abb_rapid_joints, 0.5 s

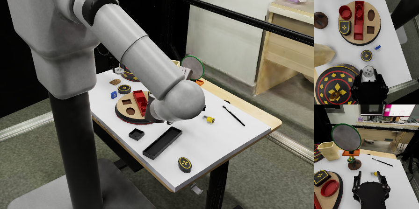R joints 24 57 -87 -101 50 -20 -44, 408 -189 86, 89 21 -40, 24 -97 1, 60. L joints -82 61 119 -97 -18 5 -50, 334 239 86, -11 -31 -94, -95 30 1, 44. Camera -359 -932 783, 51 66 -55, 79 -61 0
T_ROB_R: MoveAbsJ [23.5,56.5,-87.0,-101.4,50.2,-20.3,-44.0], vmax, fine, tool0;
T_ROB_R: g_MoveTo 60.5;
T_ROB_L: MoveAbsJ [-81.7,61.1,118.8,-96.6,-17.9,4.8,-49.8], vmax, fine, tool0;
T_ROB_L: g_MoveTo 43.8;

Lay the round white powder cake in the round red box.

T_ROB_R: MoveAbsJ [25.7,61.0,-85.7,-104.3,56.4,-14.9,-40.2], vmax, fine, tool0;
T_ROB_R: g_MoveTo 60.9;
T_ROB_L: MoveAbsJ [-80.8,51.2,116.1,-99.0,-21.9,14.3,-47.5], vmax, fine, tool0;
T_ROB_L: g_MoveTo 0.0;
